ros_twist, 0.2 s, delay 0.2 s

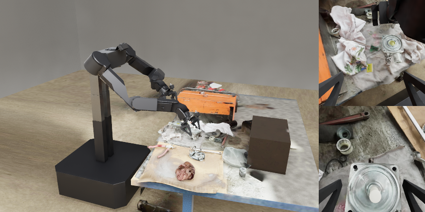R 631 -68 60, 61 -21 -76, -32 -95 0, 99. L 419 106 173, 67 -31 -67, -43 -90 0, 99. Camera 985 -1733 855, -32 88 -34, 94 34 0

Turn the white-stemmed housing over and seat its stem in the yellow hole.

right_twist: {linear: {x: -0.001, y: 0.006, z: 0.000}, angular: {x: 0.00, y: 0.00, z: 0.00}}
right_gripper: {position: 0.060}
left_twist: {linear: {x: 0.021, y: -0.017, z: 0.000}, angular: {x: -0.28, y: 0.09, z: 0.07}}
left_gripper: {position: 0.100}
